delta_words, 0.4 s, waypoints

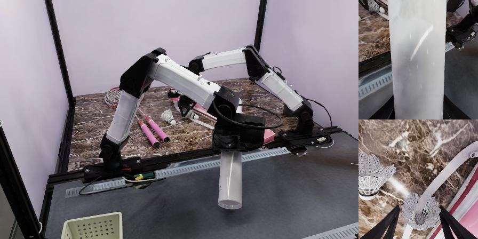R 36 581 1128, -16 98 9, 44 -1 90, 71. L 171 493 706, 26 74 62, 96 -17 -21, 62. Camera 618, 0 49 87, 100 0 0

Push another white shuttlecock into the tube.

R right 2 down 7 tipaway 0 close 10 L close 7
